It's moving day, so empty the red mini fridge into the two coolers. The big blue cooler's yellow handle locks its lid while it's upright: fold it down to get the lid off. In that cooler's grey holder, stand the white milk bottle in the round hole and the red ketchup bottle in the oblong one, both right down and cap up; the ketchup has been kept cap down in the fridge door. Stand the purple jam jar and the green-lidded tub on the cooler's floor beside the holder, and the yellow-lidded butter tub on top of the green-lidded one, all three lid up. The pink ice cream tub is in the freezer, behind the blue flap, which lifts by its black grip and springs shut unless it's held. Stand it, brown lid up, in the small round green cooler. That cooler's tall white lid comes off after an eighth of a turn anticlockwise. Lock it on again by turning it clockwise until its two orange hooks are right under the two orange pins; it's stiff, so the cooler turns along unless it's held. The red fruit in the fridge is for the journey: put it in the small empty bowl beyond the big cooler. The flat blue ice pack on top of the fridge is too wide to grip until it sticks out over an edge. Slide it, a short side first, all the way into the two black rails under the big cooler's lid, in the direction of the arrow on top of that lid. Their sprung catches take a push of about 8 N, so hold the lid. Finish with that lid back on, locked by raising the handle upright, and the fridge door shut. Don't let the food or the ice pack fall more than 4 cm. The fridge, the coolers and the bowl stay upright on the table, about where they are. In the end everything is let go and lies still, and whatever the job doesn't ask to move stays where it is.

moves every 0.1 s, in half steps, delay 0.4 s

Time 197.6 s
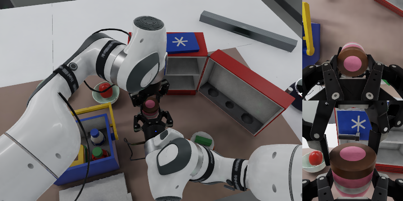C556 R499662350485525596599499515070e592573248 L500655347500600500591500542066e436595246

R497506497 L489500518
R497506497 L492500515
R497506497 L495502511
R497506497 L501504506
R499506498 L505504505
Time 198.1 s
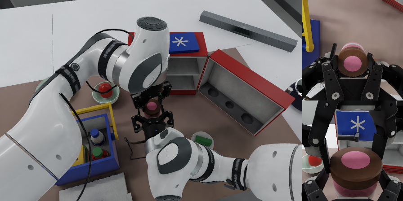C556 R499662351486525596599500515087e593573248 L501655345500600499591501542066e437595246

R499506498 L505504503
R507498471 L505504503
R514492444 L503504503
R516488442 L502502500
R528476427 L502502500
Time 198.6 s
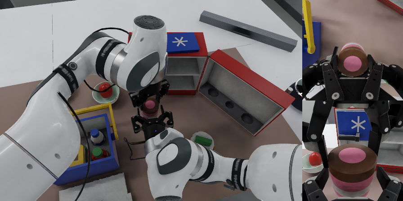C556 R499662350485525596599500515087e593573247 L500654346500600499590501543066e436595246

R539466417500504498500
R540466429
R551470440494498484463
R565482454482492471463
R572492466472488462464
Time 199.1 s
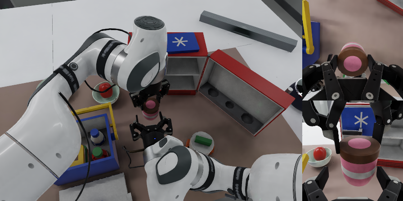C556 R498663341485527595599501516087e594572243 L501655346500600499590500543066e436596246

R574492475469486459480
R574494477468484461500
R570498476468480463500
R570502474467476465500
R570504474465474467500
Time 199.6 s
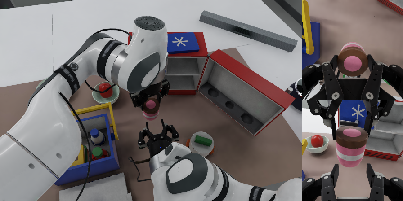C556 R506663333487541590597487520050e602572232 L501655346500600499591500542066e437596246

R570506474464472471500
R568506473465470473500
R566506473465468475500 L500474500
R566506473464468477500 L500450500
R566506473464466479500 L507460473496502499490
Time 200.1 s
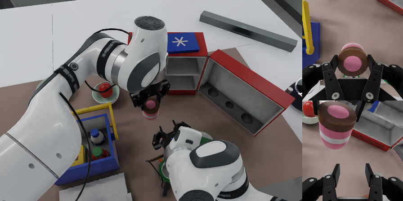C556 R519667331491564576588470536050e611572226 L501655346500600499591500542066e437596246

R568508473463466481500 L513478446492504498490
R562506474467468484500 L518512424490506500490
R556504474470470489500 L518534408490506500490
R549502475471472491500 L515544397489506502490
R534498477481480495500 L504534417492504500490
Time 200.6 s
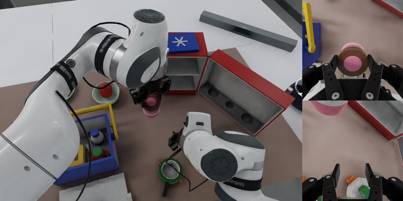C556 R531671329492583555574467559050e622573228 L502650345502600500591499542066e437595245

R532496479480480497500 L502532414494502501490
R534498479478478497500 L507532411494502501490
R540498481474474496500 L513538402492502500490
R529492484482480500500 L508528417
R528488488481480502500 L510530416496500501490
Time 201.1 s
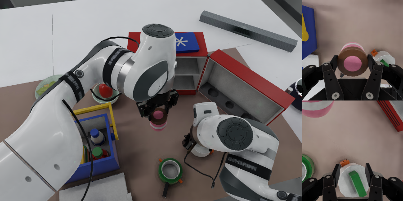C556 R540674327494592539562473573050e630574231 L508656334503600493593500538066e436591241

R528490486479478501500 L513530413496498501490
R534492486473474500500 L520534402494498501490
R523488489481480502500 L512526418496496501490
R523488491479480503500 L514526417496496501490
R526490488477478503500 L517528414496496501490
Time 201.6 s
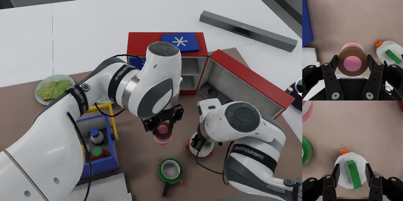C556 R547677325495597526552480583050e634575233 L513663322504599488594500534066e435588236

R532492487473474502500 L523532405494496501490
R520490493481480504500 L515524421496494501490
R505486495488486505500 L510542434497494503490
R493484496494492507500 L502560449499494504490
R489484495496494507500 L498556458500494502490
